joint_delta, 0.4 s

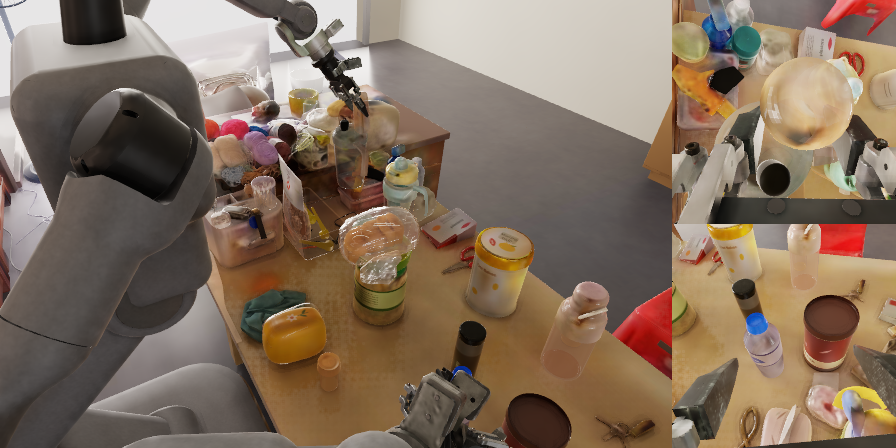R joints -110 64 86 114 23 -24 -58, 297 -456 170, 74 31 -60, 38 -92 0, 88. L joints 114 42 -51 -80 -138 27 8, 626 359 229, 48 -30 -82, -4 -94 33, 44. Camera -39 -689 760, 39 70 -59, 87 -49 0

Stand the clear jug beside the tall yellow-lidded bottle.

L557574486526431459480456
